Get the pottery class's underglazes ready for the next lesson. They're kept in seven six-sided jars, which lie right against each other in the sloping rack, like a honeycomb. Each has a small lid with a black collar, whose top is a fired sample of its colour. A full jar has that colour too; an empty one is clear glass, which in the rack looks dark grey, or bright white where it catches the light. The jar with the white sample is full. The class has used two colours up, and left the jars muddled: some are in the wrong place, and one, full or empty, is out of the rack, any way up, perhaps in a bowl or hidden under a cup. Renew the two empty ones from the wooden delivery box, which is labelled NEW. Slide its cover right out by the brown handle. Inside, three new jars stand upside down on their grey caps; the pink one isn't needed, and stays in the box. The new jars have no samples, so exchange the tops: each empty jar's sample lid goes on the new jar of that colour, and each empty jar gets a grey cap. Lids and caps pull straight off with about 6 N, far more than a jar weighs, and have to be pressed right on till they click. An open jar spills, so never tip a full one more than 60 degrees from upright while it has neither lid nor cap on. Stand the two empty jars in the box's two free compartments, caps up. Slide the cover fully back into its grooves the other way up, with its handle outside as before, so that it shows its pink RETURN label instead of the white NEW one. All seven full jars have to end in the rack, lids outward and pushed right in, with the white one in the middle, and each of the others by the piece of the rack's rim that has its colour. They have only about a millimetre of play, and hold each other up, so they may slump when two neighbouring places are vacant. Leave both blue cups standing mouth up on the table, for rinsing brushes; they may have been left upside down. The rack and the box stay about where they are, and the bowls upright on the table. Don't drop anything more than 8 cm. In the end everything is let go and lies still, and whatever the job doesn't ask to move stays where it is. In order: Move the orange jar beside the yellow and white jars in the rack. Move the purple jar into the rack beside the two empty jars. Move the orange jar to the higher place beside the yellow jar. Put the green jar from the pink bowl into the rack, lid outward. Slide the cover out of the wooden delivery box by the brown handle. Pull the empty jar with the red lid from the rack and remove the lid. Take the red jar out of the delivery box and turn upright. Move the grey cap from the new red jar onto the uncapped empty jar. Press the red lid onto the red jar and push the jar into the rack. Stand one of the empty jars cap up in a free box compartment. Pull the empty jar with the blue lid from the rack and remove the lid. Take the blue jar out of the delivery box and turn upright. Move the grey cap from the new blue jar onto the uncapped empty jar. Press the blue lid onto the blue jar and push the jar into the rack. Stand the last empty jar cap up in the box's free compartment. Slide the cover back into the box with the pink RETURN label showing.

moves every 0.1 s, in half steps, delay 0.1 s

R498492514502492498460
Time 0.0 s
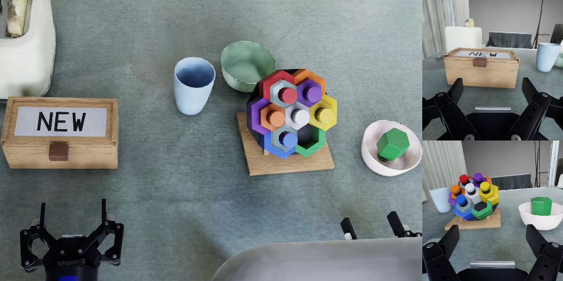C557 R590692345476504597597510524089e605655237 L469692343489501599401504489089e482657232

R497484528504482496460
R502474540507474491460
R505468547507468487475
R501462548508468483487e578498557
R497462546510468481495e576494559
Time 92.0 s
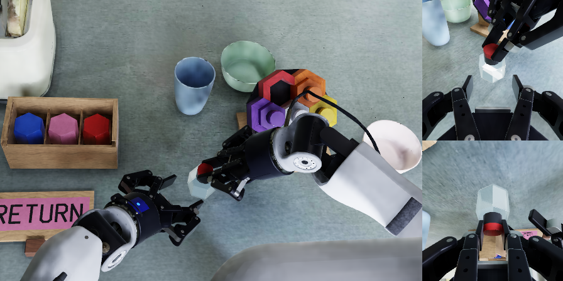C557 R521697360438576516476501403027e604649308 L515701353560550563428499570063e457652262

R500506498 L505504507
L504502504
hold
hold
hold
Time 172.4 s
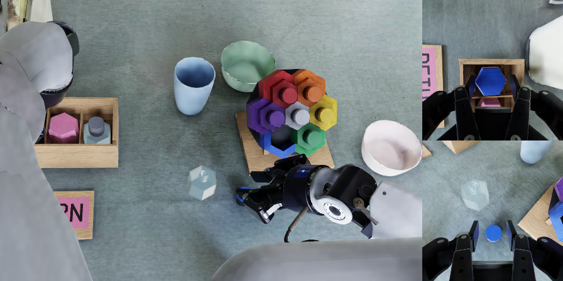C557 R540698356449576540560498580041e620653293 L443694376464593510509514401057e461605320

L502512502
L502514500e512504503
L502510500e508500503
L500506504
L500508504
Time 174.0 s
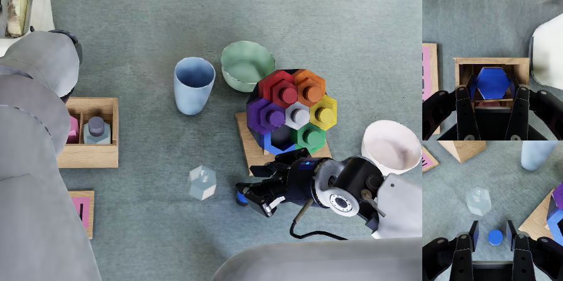C557 R538692356443574537558505581041e621652295 L443698376464593510508514401054e465608320

R482390522493488527500 L496432498502500498460
R484390520491486527500 L496428498
R484388520491486527500 L496418496
R484388522491488529500 L499408494
R486404519491490525500 L506428499509500493490
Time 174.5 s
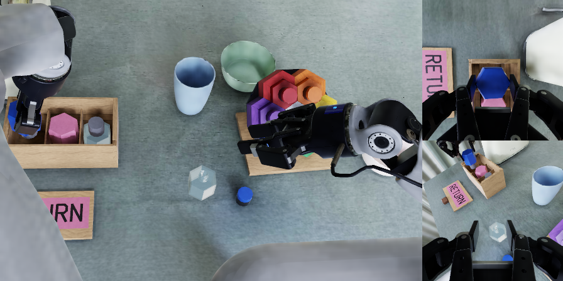C557 R533665360423560521544526586041e622647304 L444682374464593510508513401054e454593318

R488420517494490521500 L518454504514502485490
R487426513494490519500 L520468500516502482490
R487426513494490519500 L526470501516502482490
R485424512494490521500 L528474499516502480490
R485426512492492521500e473490525 L532476499516502480490
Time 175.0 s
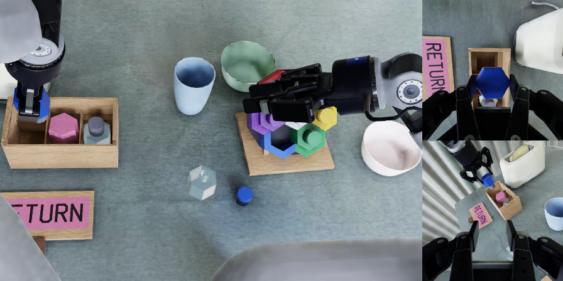C557 R530645363411545509530540587041e620643311 L449672374477595521509523403054e444584312

R481426510492490521500e469490525 L532476499516502480490
R477424508494490521500 L536476500516502480490
R479428508494490519500 L534478500516502482490
R464442500497494512500 L542478499521504476490
R447456492 L551476497523504472490
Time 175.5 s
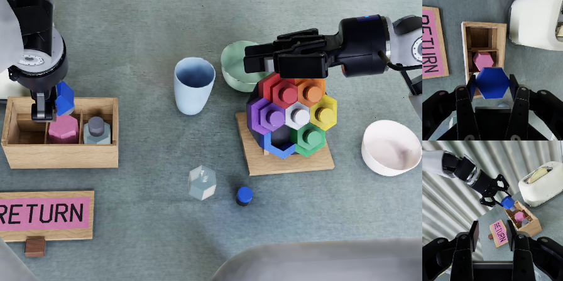C557 R526627365405530500515550585041e614640317 L459667373496593535511535407054e436581305

R451486485 L551478493521504470490
R468510482 L551478493523504470490
R485514488 L547480491523502470490
R493506493 L549482489521504470490
R496500498 L547482491521504470490e476530465
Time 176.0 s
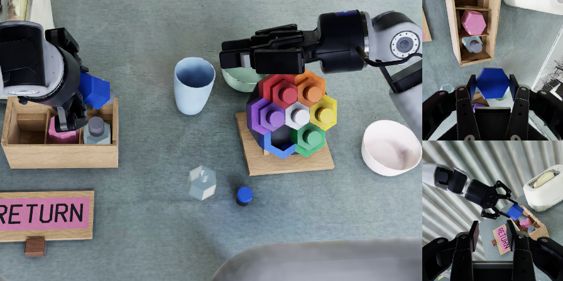C557 R518625363404529499515550585041e609639319 L473662372521582553519550416054e429583297

R496500498 L545482491523504470490e479532468
R496500498 L541486488521502470490
R496500498 L542486486521504472490
L541484488523504472490
L539486488521504470490
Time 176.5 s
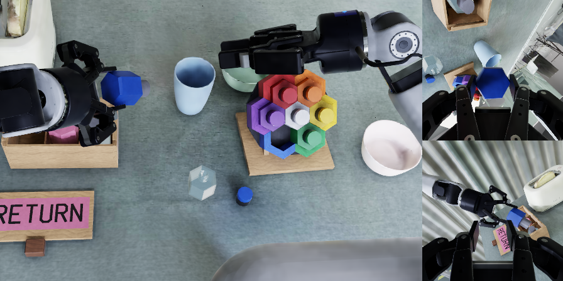C557 R518625363404529499514550585041e609640319 L485657371543560567530560426054e425590290

L536486488521504470490
L534486488521504470490
L532488485521504470490
L532488485521504472490
L530488487521504472490
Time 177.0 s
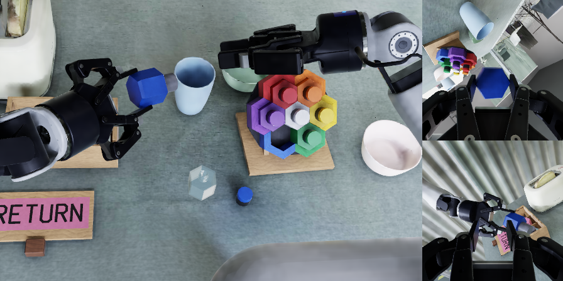C557 R518625363404529499514550585041e609640319 L494652368559532575544564438054e424598287

L528486487521504470490e507550489
L526488487521504470490e509556487
L524490484521502470490
L522488484521502472490
L522486484521504472490
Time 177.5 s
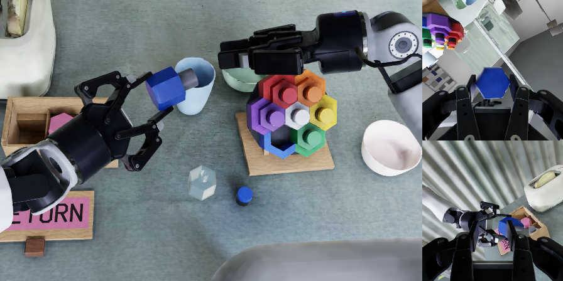C557 R518625363404529499514550585041e609640319 L501648364566499575559563449054e427609286

L520484486521504470490
L520484486521504470490e524566482
L518482484521504470490e526568479
L514488483517502474490
L509492491512500483490
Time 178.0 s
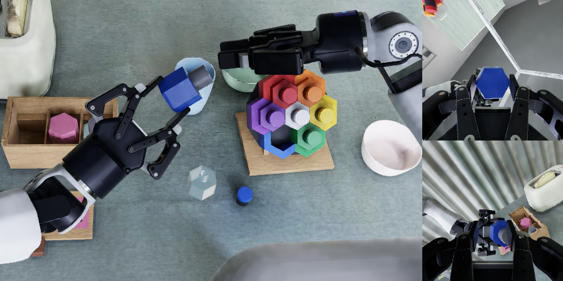C557 R518625363404529499514550585041e609640319 L506643360565468569572555458054e432623283

L509490495509500487490
L507488495509502487490e518534484
L507488495509502489490e518536480
L503494494505500488490
L505494494505500490490
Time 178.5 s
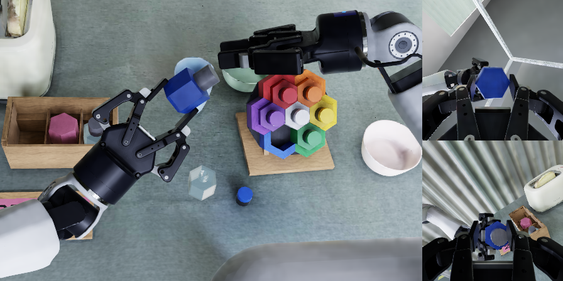C557 R518625363404529499514550585041e609640319 L508640358562455564577550461054e437630281

L506492497505500492490
L506490499505500494490
L506492499505500494490e514522485
L502494500e510520485
hold
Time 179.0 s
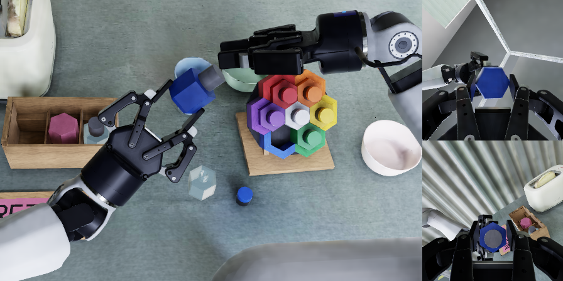C557 R518625363404529499514550585041e609640319 L510639357560449562580547462054e439634280

hold
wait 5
R492512495498500502500
R487522491
R485524488
R485520490
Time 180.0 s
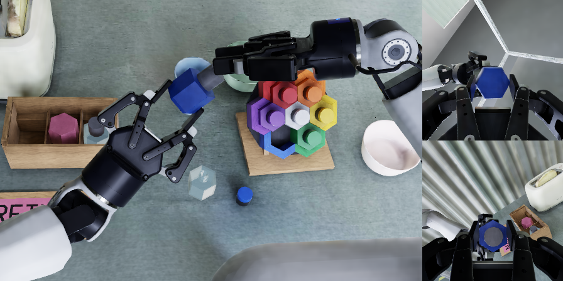C557 R516628362404528499514551585041e608641317 L509639357559449562580547462054e440635279

R487516493
R489516493
R492510495498500500460
R496504498498500500460
R500500500500500500472
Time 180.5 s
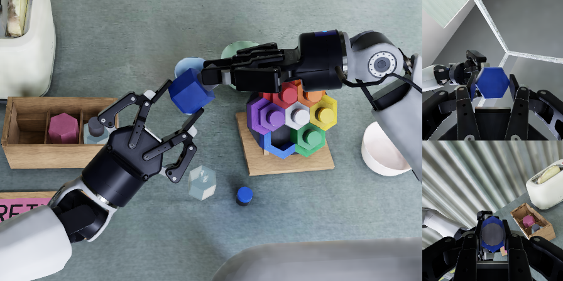C557 R514631360404528499514552585029e607643316 L509639357559449562580547462054e440635279

R500500500500500500473
R500500500500500500473
R500500500500500500473
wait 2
R506492503
R512486505
R517478510
R522472516 L498504502
R522470516 L498504502
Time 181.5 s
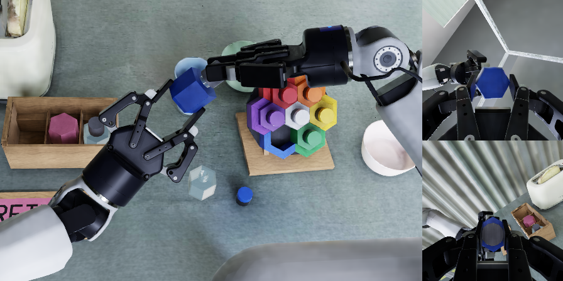C557 R515629361404528498513552584028e607642317 L510638357559448562580547462054e440635279

R521472514
R515484512
R507494507
R504498502
R504498502
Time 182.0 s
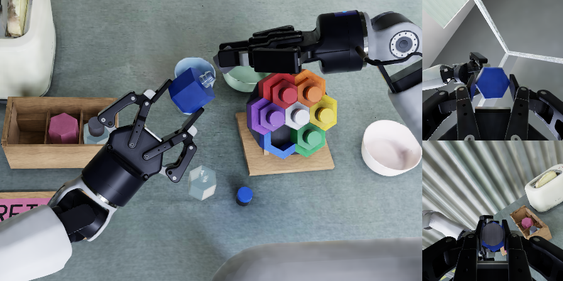C557 R518625363404528498514552584028e609640318 L509639358559448562580547463054e440635279

R504498502
R504498502
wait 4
R522516500
R544532501
R560542502502500496490
R562542501503500492490
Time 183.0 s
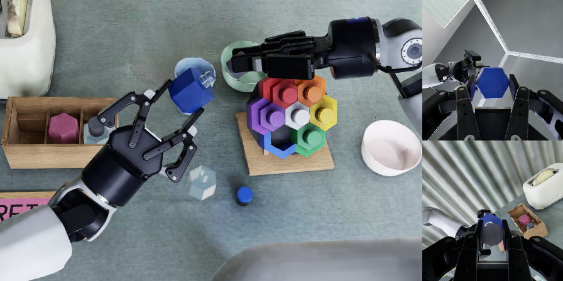C557 R524628363404528498513551585028e613640317 L509639358559448562580547463054e440635279

R560538500503500490490
R548550499512498481490
R538564498519498472490
R519542494510498481490
R505546492510498483490
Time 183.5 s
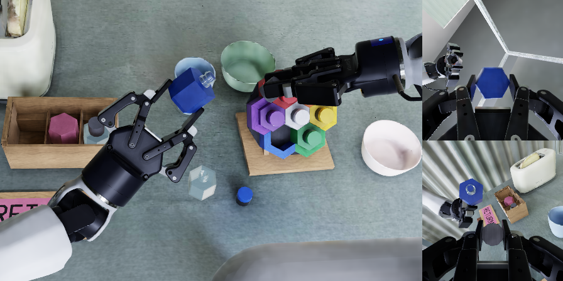C557 R536640363409542501520540590028e622641313 L509639358559448562580547463054e440635279

R497564494515498477490
R495556491510496481490
R487552491510496485490
R479564494512498481490
R475570489512496481490
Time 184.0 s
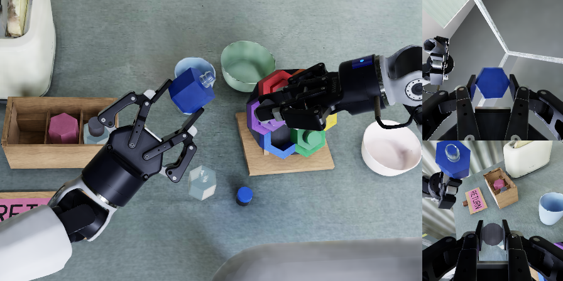C557 R536654363418557506524526594028e621642312 L509639358559448562580547462054e440635279

R471568489510496483490
R469568489510496483490
R465568488510496483490e478506502
R475544491505498490490e489500505
R477544493505498490490
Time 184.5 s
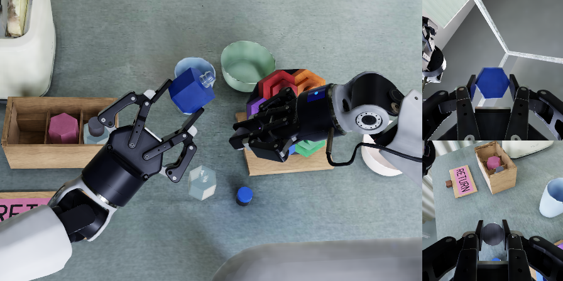C557 R529670361427568510525512596028e616644311 L509639358559448562580547462054e440635279

R472556495507498487490
R465562488507496487490
R475542489505498492490
R481536492503498494490
R483536494503498492490
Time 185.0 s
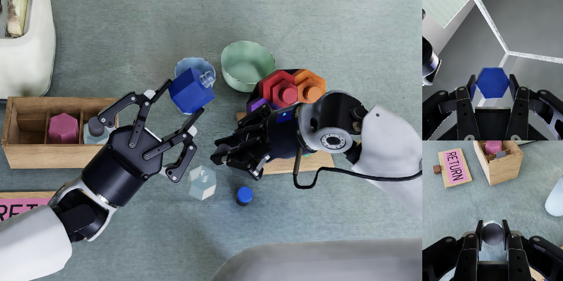C557 R524682361434574514525504597028e611646311 L509639358559448562580547462054e440635279

R483532492503498494490
R485524494502498496490
R488522495502500496490
R488516495
R492514495e499494508
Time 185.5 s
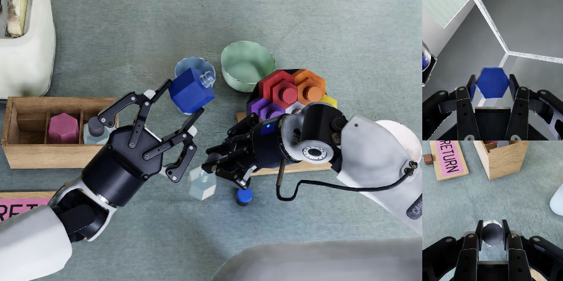C557 R521688360437576516525500597028e607647311 L509639358559448562580547462054e440635279

R496512496e501494508
R502512500
R500512500
R498514496
R496512496
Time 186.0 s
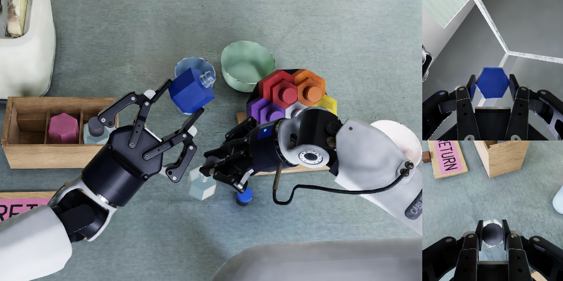C557 R521691360437576516525500597028e607646311 L509639358559448562580547462054e440635279

R496508496
R496504496
R496502496
R496502496
R496502496
R496502496
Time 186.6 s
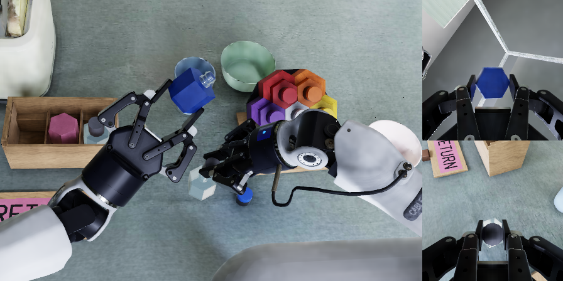C557 R521692360437576516525500597028e607646311 L509639358559448562580547462054e440635279

hold
hold
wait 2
R500500500500498498490
R500502502498498496490
R498500502498500496490
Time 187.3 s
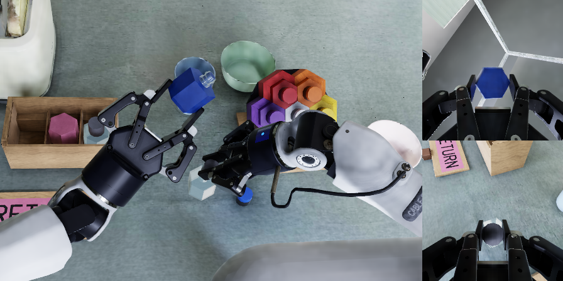C557 R521693359438577515524500597028e607646311 L509639358559448562580547462054e440635279

R496500502498500496490
R498502500498500496490
R498502502499500494490
R498502502499500494490
hold
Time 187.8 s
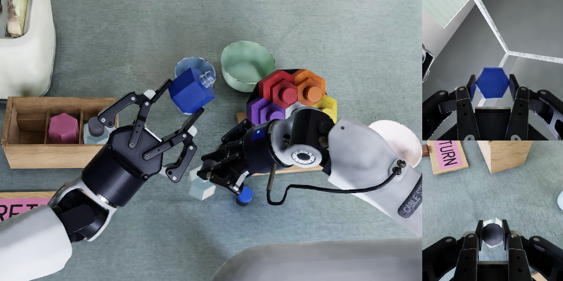C557 R520693360441579515524500597028e605646312 L509639358559448562580547462054e440635279

R500502502498500496490
R500504502499500494490
R498502502499500494490
R498502502
R498502502498500496490
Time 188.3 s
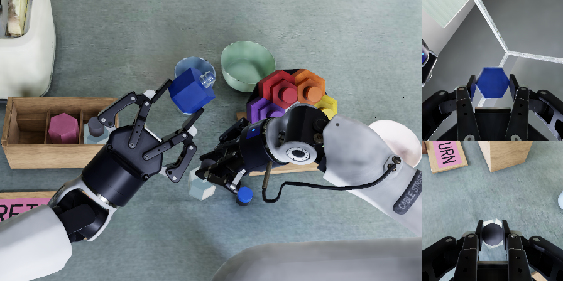C557 R520693360443581514524500597028e603645313 L509639358559448562580547462054e440635279

R500504500497500494490
R498502502499500494490
R498502502499500494490
hold
R498502502498500496490
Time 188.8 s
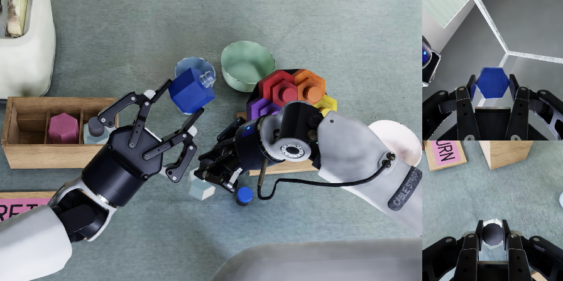C557 R519694360446583513524500597028e602645314 L509639358559448562580547462054e440635279

R500504502499500494490
R498502502
R498508502e497490512
R500514500498500498490e497492510
R506518503
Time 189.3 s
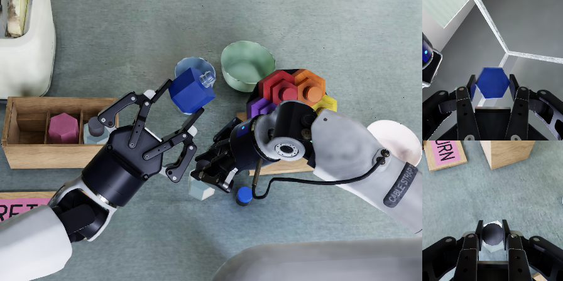C557 R518695360448584512524501597028e600644315 L509639358559448562580547462054e440635279

R506520503
R502518498
R502516498
R502512498
R502512498
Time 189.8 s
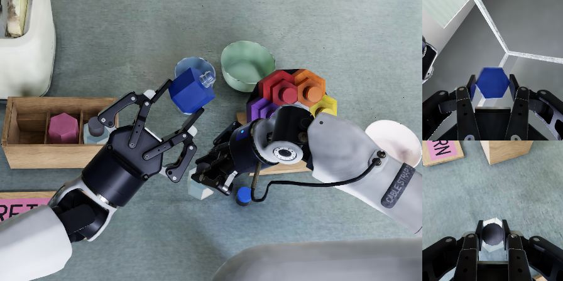C557 R519698361448585513524501597028e600644315 L509639358559448562580547462054e440635279

R502512498
R502512498
R502510498
R504510498
R506508497
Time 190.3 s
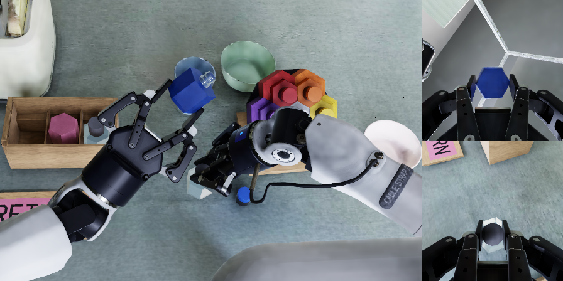C557 R518699361447584513524501597028e599644315 L509639358559448562580547462054e440635279

R506504497
R506504497
R506504499
R506504499
R506506499
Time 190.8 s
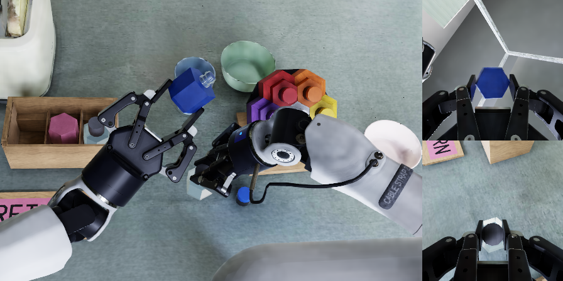C557 R518699360448585512524501597028e599644315 L509639358559448562580547462054e440635279

R504504500
R504504500
R504504500
R504504500
R504504500500500498514
R504504500500500498513
R504504500500500498511
hold
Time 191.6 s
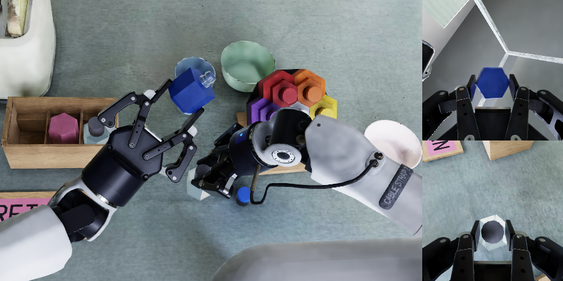C557 R519700360449585512524501597039e599644315 L509639358559448562580547462054e440635279

hold
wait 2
R498474500
R498450500
R516440500502502504500
R537444496503506508500
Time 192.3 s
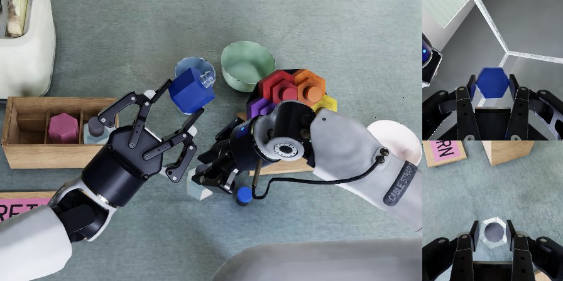C557 R519694360449585512524501597040e602644315 L509639358559448562580547462054e440635279

R557482490503508510500
R566514485503506510500
R568528483503506508500
R543518489502504504500
R531522489500504504500
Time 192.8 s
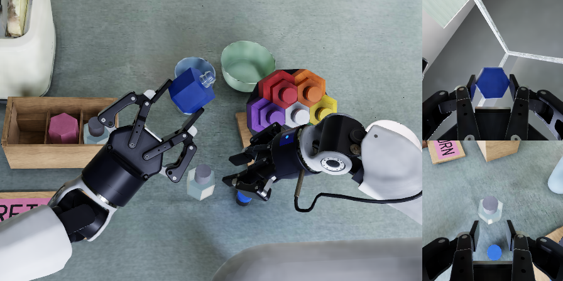C557 R532692357443580518529500596040e617646309 L509639358559448562580547462054e440635279

R527524493501504506500
R531530493502504504500
R523524494
R519520494500502502500
R514514498
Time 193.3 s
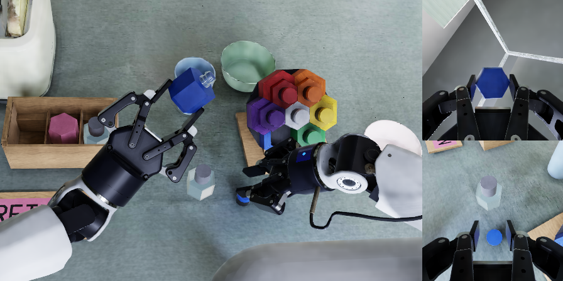C557 R538697356440578520531499595040e622647304 L509639358559448562580547462054e440635279

R508512499
R504512500500502502500
R500512498
R500512498
R498510500
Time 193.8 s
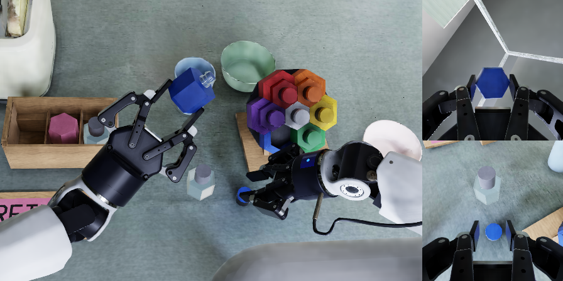C557 R540700356440577521533500595040e623647303 L509639358559448562580547462054e440635279

R498510498
R496508496
R496506496
R496502498
hold
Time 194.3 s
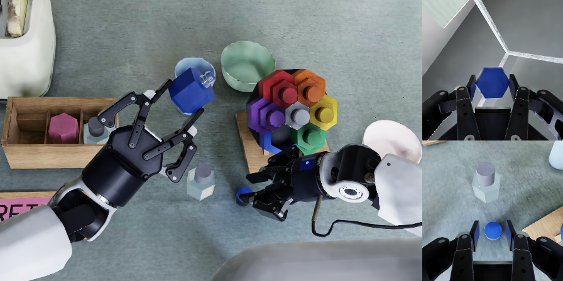C557 R540702356440577521533500594040e623648302 L509639358559448562580547462054e440635279

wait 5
R500512500
R502520502
R502518500
R502514500
R500514500
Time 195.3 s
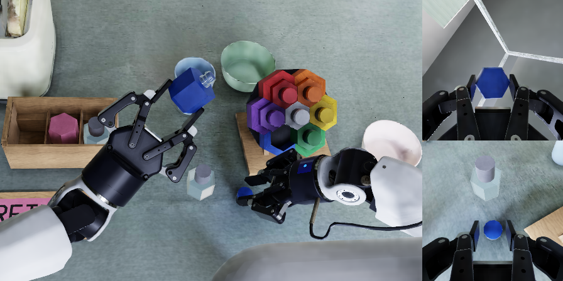C557 R540705356439577521533500595040e622648302 L509639358559448562580547462054e440635279

R500514500
R500510498
R500510500
R500510500
R500510500
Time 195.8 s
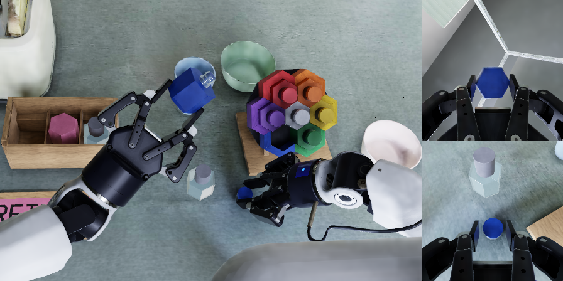C557 R540708356439577521533500595040e621648302 L509639358559448562580547462054e440635279

R500508500
R500504500500500500460
R500502500500500500460
R502500500500500500473
R502500500500500500474
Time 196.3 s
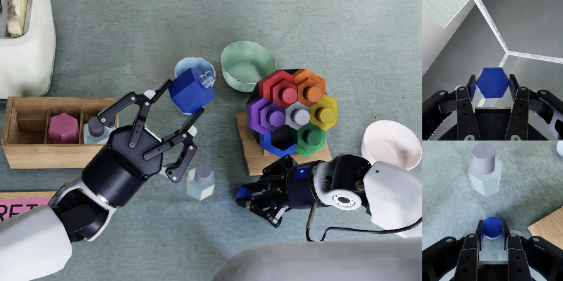C557 R540709356439577521532500595027e621649302 L509639358559448562580547462054e440635279

R502500500500500500474
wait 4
R502480500
R500458500
R497428506497506514490
R495410510491512523490
R495400513489512527490
R488390515489508529490
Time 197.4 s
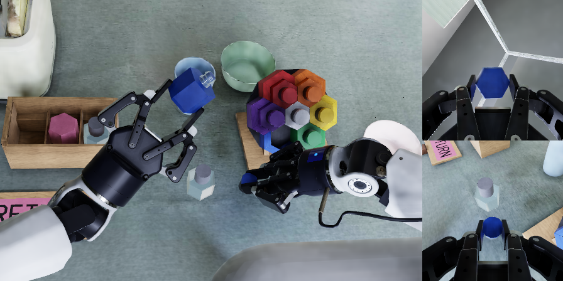C557 R539693356432571520536509593027e625647302 L509639358559448562580547462054e440635279

R488388519489506529490
R486386521489506529490
R484386520487502527490
R482384522487500527490
R479382524489498527490e481488530
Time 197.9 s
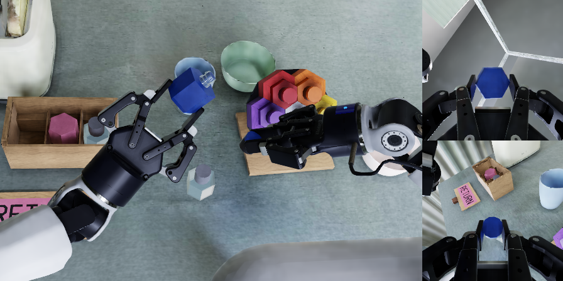C557 R535665359417553514535531589027e626644305 L509639358559448562580547462054e440635279

R476384520489494527490e474488533
R470384517489490527490
R470384519489490525490
R462386516492490521490
R456388515492490517490
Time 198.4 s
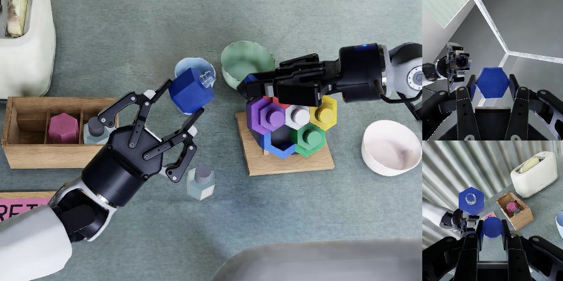C557 R529637363406534503520548586027e621640314 L509639358559448562580547462054e440635279

R457428505497494510490
R464468498
R469492491
R475492491
R481492494
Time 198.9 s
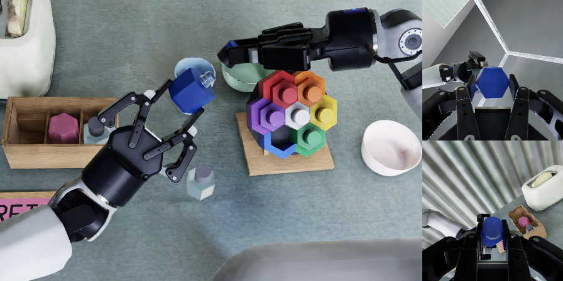C557 R520625364404529499515551585027e614637320 L509639358559448562580547462054e440635279

R485498494
R488504495
R490506495
R490508495
R490508495
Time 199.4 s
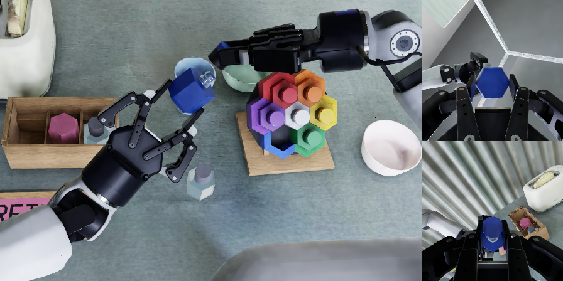C557 R518625363404529499514550585027e612637320 L509639358559448562580547462054e440635279

R490508495
R494504495
R496500498
hold
hold
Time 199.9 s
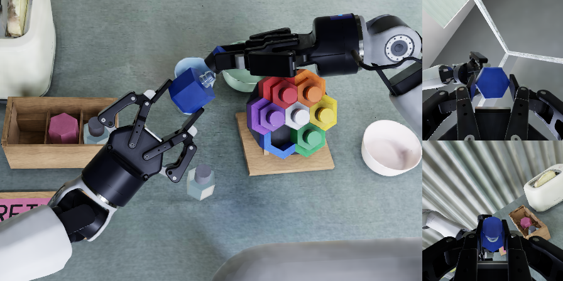C557 R517626362404529499514551585027e612638320 L509639358559448562580547462054e440635279

hold
R498500498500500502490
R500502498500500504490
R500504498500502504490
R502502500500502504490
R502500500500502504490
R502500500499502506490
